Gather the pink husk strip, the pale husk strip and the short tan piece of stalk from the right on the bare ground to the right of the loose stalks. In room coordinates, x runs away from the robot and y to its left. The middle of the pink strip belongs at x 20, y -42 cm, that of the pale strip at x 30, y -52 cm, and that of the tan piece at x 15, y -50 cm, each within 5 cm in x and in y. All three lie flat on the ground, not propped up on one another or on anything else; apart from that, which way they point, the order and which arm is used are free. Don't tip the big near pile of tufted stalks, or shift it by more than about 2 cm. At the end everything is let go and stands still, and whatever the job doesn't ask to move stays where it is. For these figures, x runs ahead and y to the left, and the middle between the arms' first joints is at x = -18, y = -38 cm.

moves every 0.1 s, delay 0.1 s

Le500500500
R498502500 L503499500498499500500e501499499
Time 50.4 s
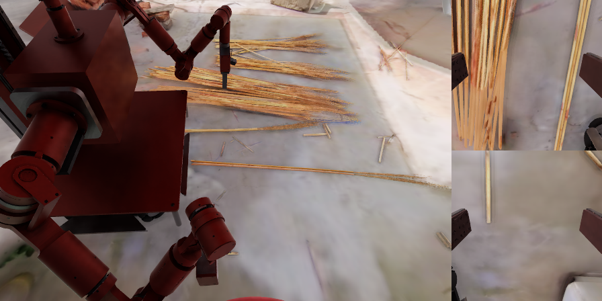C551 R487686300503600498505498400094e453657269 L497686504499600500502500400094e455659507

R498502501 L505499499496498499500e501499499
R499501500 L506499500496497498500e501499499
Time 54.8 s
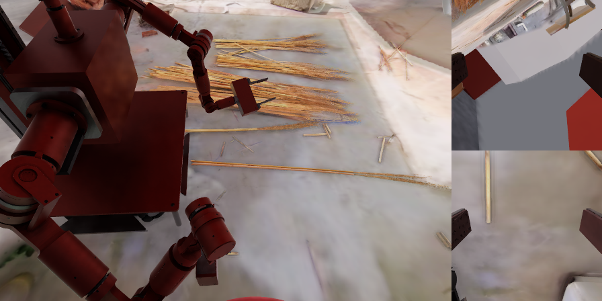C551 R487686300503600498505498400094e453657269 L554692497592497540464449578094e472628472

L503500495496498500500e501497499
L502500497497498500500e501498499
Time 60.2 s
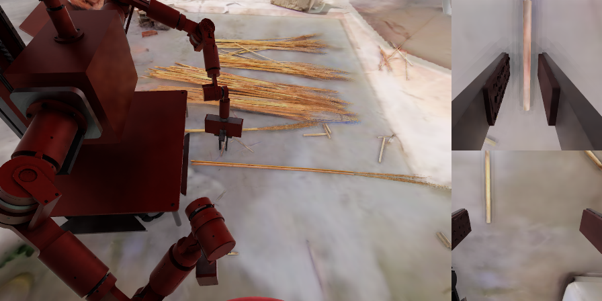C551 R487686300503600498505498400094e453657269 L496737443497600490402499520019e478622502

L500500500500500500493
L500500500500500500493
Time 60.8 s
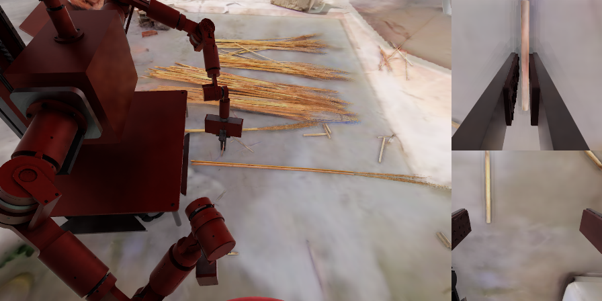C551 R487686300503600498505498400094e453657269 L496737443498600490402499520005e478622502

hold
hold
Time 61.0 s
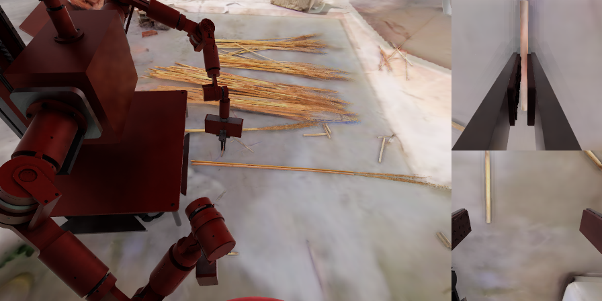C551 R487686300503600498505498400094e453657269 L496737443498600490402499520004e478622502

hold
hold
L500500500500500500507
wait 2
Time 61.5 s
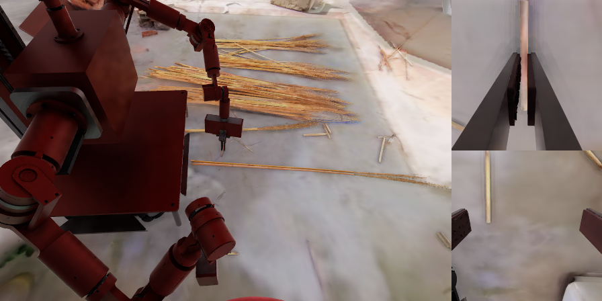C551 R487686300503600498505498400094e453657269 L496737443498600490402499520005e478622502

hold
L500489495
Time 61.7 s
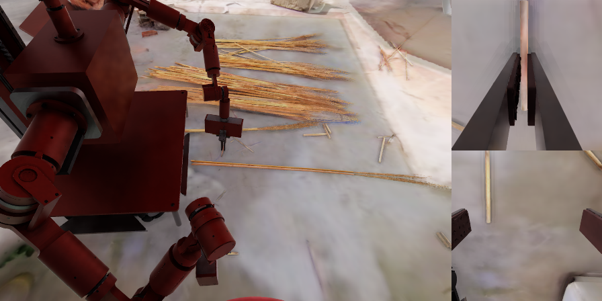C551 R487686300503600498505498400094e453657269 L496737443498600490402499520005e479622502

L500477490
L501470472499505496500
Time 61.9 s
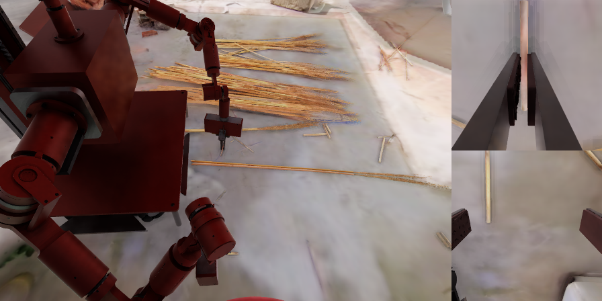C551 R487686300503600498505498400094e453657269 L495733441497600491402499520005e479619501

L501468456499509493500
L500479444498511492500
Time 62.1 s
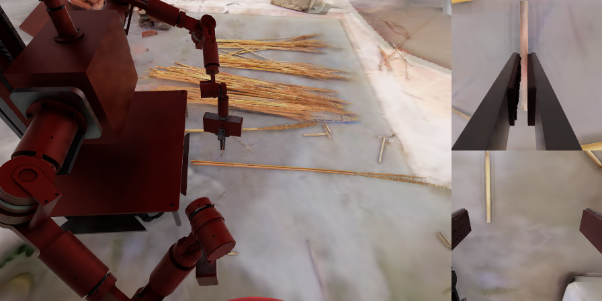C551 R487686300503600498505498400094e453657269 L496726431502599489404504526005e480616495

L500491438497513492500
L499506438497513492500
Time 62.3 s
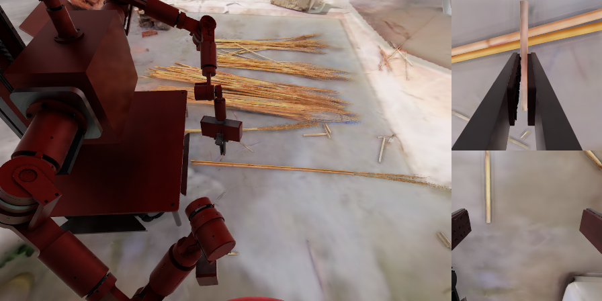C551 R487686300503600498505498400094e453657269 L496724415508599486408513537005e479617484

L499518441497512492500
L497522455498508496500
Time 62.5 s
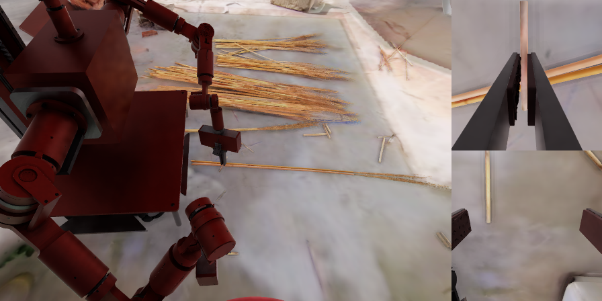C551 R487686300503600498505498400094e453657269 L496728405512598484412518543005e477620477

L497524471499504498500
L498519484
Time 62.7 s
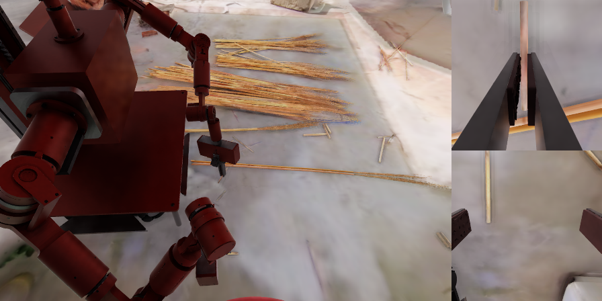C551 R487686300503600498505498400094e453657269 L496733399513598483413520546005e474624470

L498514492
L499507496500500501515
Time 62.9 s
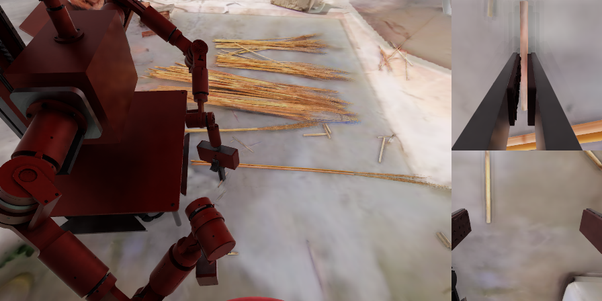C551 R487686300503600498505498400094e453657269 L495736397513598483414520547009e472627468

L499502499500500501515
L500501500500500500505
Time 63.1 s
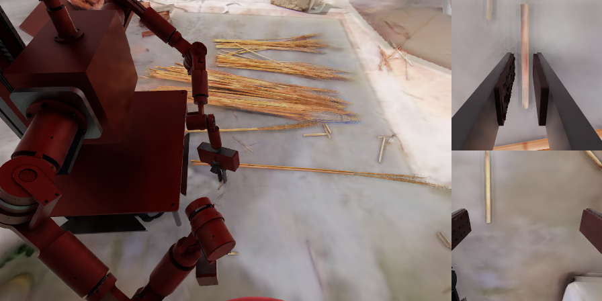C551 R487686300503600498505498400094e453657269 L495736397513598483414519547019e472628467

hold
hold
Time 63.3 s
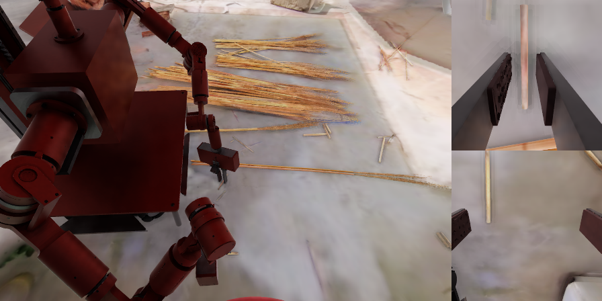C551 R487686300503600498505498400094e453657269 L495737397512598483414519547019e472627468

hold
L500487504500498500500
L501475507499497500500
L506470516498484503500
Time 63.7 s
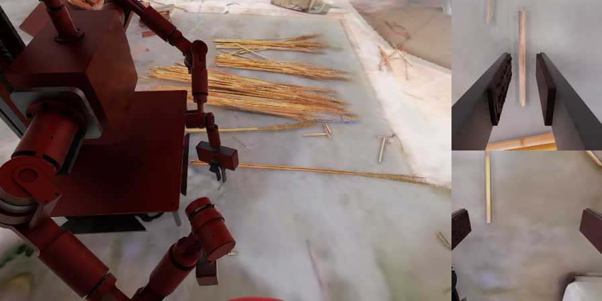C551 R487686300503600498505498400094e453657269 L495730399512598482410518540019e475623471

L511471527497471506500
L515478532496468506510
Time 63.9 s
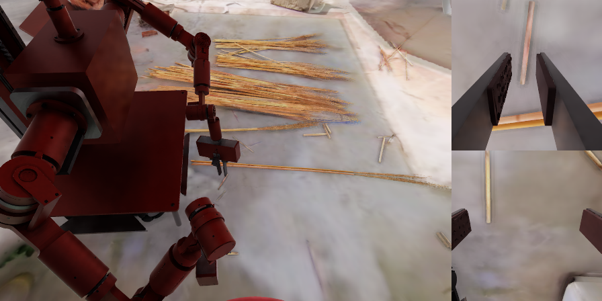C551 R487686300503600498505498400094e453657269 L497724405512598482403515517023e478619478

L517485534495467506510
L520490539494467505512
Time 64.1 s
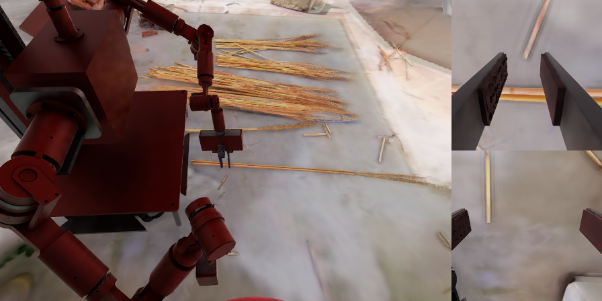C551 R487686300503600498505498400094e453657269 L501721413512598482401510491033e480617486

L523493543494467504509
L526497549494468503510
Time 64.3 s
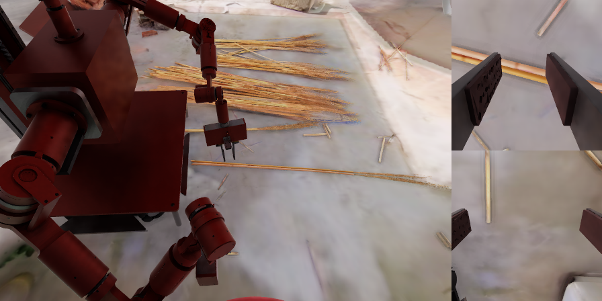C551 R487686300503600498505498400094e453657269 L505720420513597481404507471039e480616493

L529501554493470502507
L530504554494475501505
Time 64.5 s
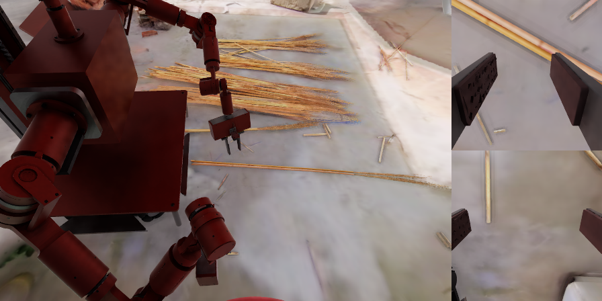C551 R487686300503600498505498400094e453657269 L513720433517596479416503446046e480615506

L529506553496480500500e495492535
L521505539498487500500e497491521
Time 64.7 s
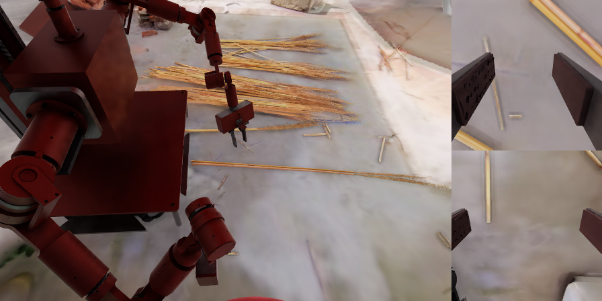C551 R487686300503600498505498400094e453657269 L518722444520596478424501435048e479614513

L515503527499493500500
L507502513
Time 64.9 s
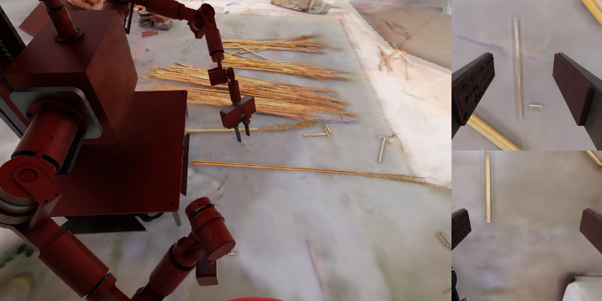C551 R487686300503600498505498400094e453657269 L521722448521595479426501432048e478613515

L501501503
hold
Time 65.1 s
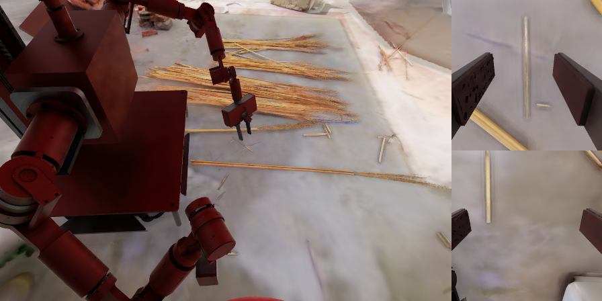C551 R487686300503600498505498400094e453657269 L521722448521595479427501432048e478613516

hold
L496509503500500500483
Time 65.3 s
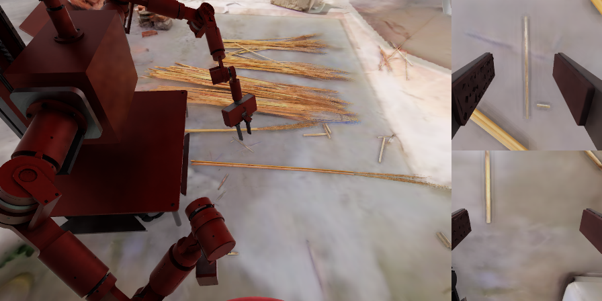C551 R487686300503600498505498400094e453657269 L521722448521595479427501432048e478613516

L493518506500499500483
L492525507500499500484
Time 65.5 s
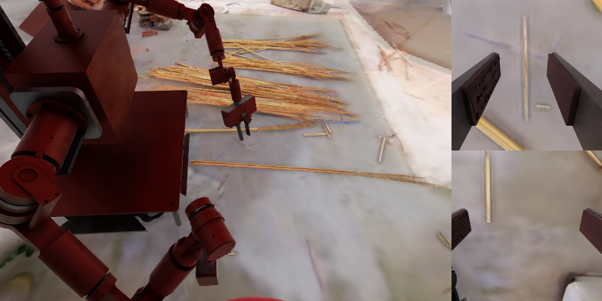C551 R487686300503600498505498400094e453657269 L520726449521595478427500432034e477615516

L493528505499500500489
L495522504
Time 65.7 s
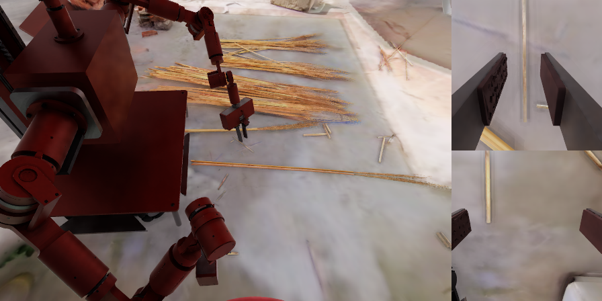C551 R487686300503600498505498400094e453657269 L518733451521595478427500432024e476620517

L497514502e501503494
L499509501e502499493
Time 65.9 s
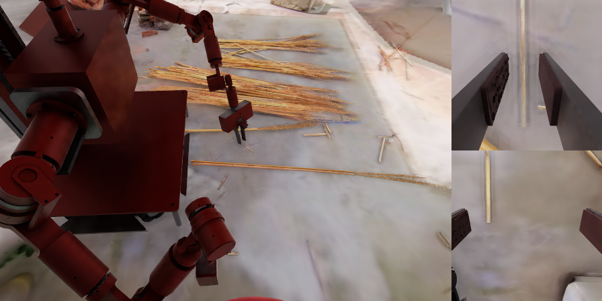C551 R487686300503600498505498400094e453657269 L517736452521595478427500431024e476620516

L500506500
L500504500
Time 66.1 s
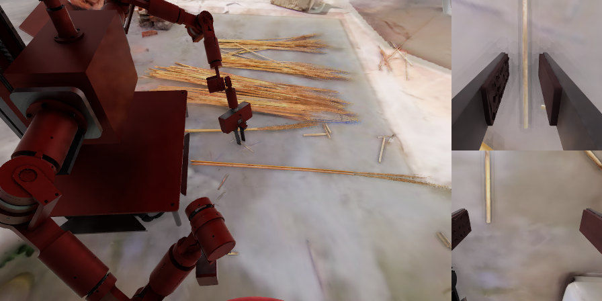C551 R487686300503600498505498400094e453657269 L518736452521595478427500431024e476621516

L500504500
L500503499
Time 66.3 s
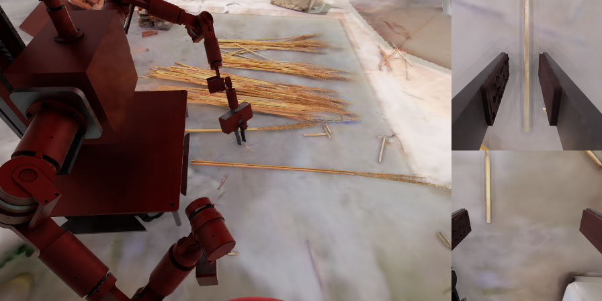C551 R487686300503600498505498400094e453657269 L518737452521595478428500431024e476621515

hold
hold
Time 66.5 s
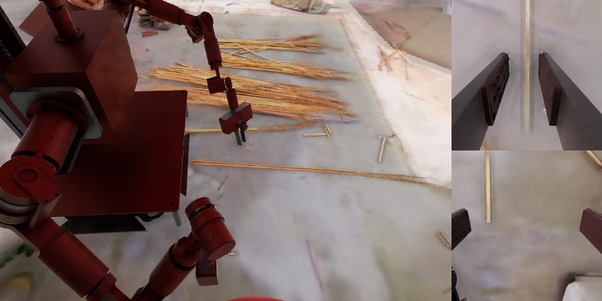C551 R487686300503600498505498400094e453657269 L518737452521595478428500431023e476621515

hold
L500500500500500500495
L500500500500500500495
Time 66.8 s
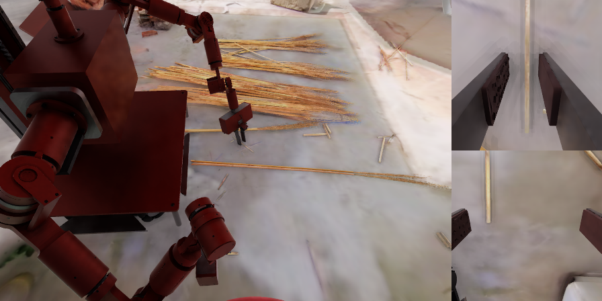C551 R487686300503600498505498400094e453657269 L518737452521595478428500431021e476621515

L499500499500500500493
L499500499500500500493
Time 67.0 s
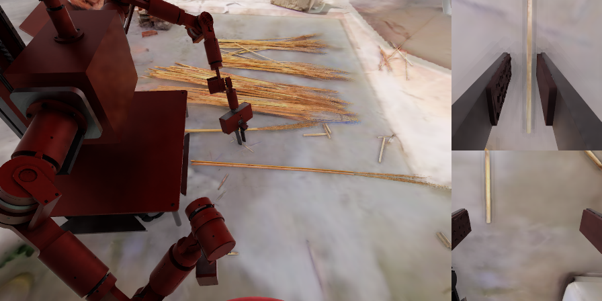C551 R487686300503600498505498400094e453657269 L519737452521595478428501431017e476621515

L500500500500500500493
L500500500500500500494
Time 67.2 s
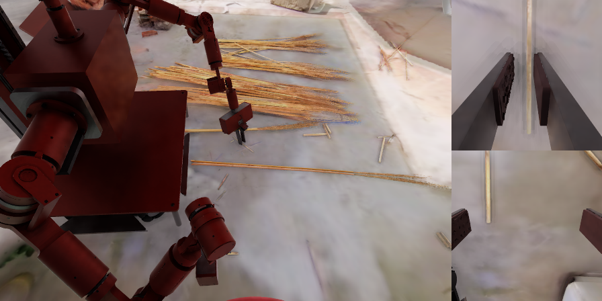C551 R487686300503600498505498400094e453657269 L519737452521595478428501431012e476621515

L500500500500500500495
L500500500500500500495
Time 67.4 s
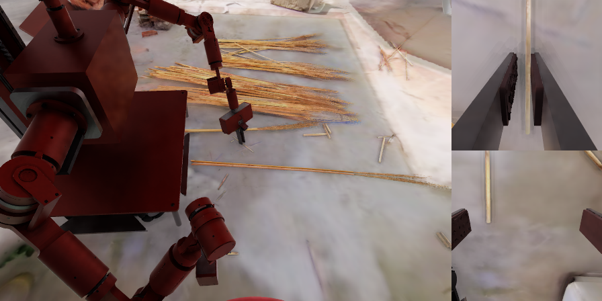C551 R487686300503600498505498400094e453657269 L519737452521595478428500431005e476621515

L500500500500500500495
hold
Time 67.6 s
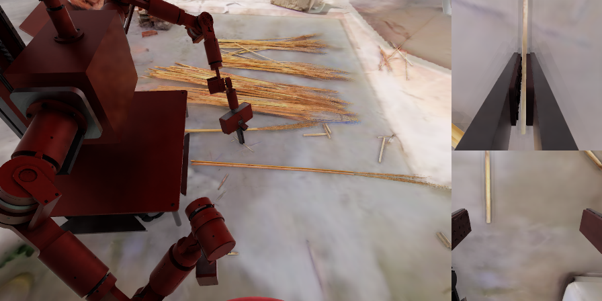C551 R487686300503600498505498400094e453657269 L519737452521595478428500431002e476621515

hold
hold
hold
L500500500500500500507
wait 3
L500491494
L500482489
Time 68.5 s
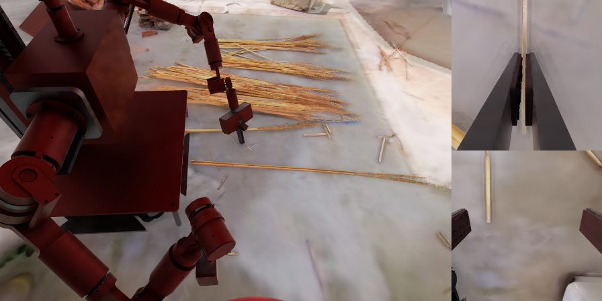C551 R487686300503600498505498400094e453657269 L517737451521595479428500431002e477620515

L501476474497493503500
L502473460494487506500
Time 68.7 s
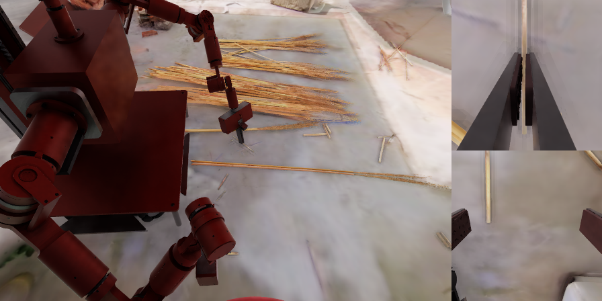C551 R487686300503600498505498400094e453657269 L518730444519595477433496426002e478618511

L501478450490482507500
L501483445487478508500
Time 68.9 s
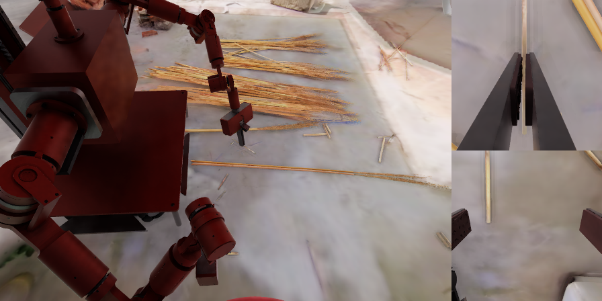C551 R487686300503600498505498400094e453657269 L518726435519595473442489419002e479618508

L501489442485478508500e503501471
L501494442485477507500e502501469
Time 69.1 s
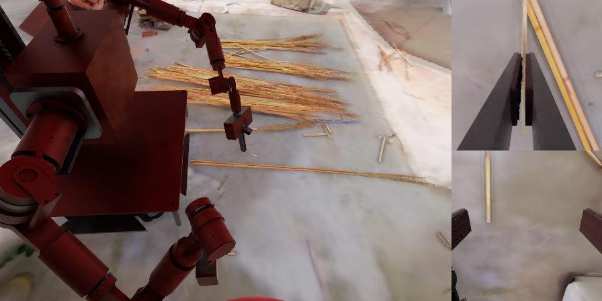C551 R487686300503600498505498400094e453657269 L518723423518592466458475412002e479618502

L502496440484477505500
L502500441484477503500
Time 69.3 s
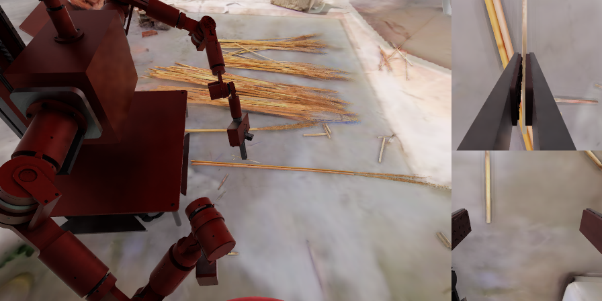C551 R487686300503600498505498400094e453657269 L519723407522588457482461410002e479622495

L500505443484478502500
L500508443484479500500e485537471
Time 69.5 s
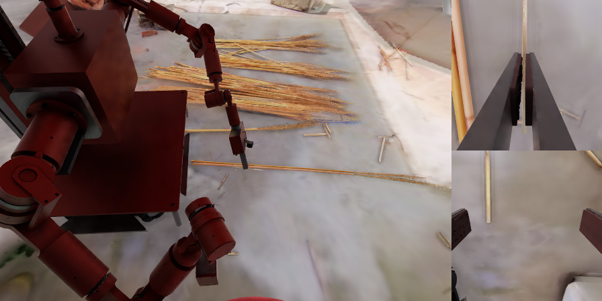C551 R487686300503600498505498400094e453657269 L520724395530582451499449414002e476629489

L501514446486480499500e478542467
L500518448488483498500
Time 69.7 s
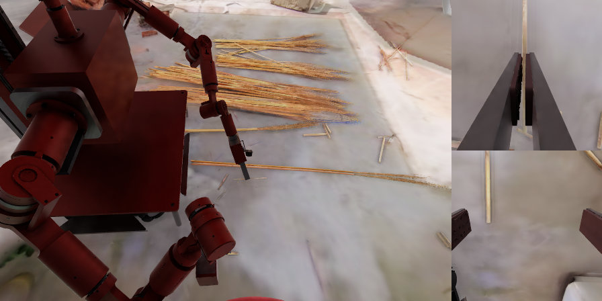C551 R487686300503600498505498400094e453657269 L520726386536578449508442419002e472637483

L498519463493491499500
L496518474498498500500
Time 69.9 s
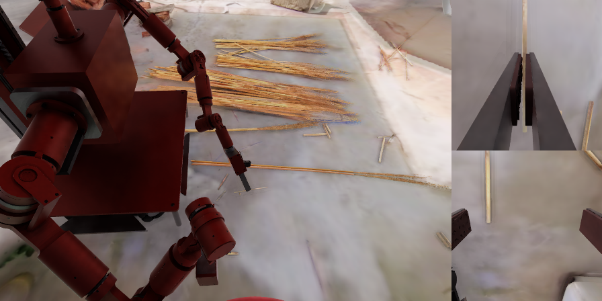C551 R487686300503600498505498400094e453657269 L519730376541574447514437423002e467644476

L499512484e493498475
L499510492e498494483
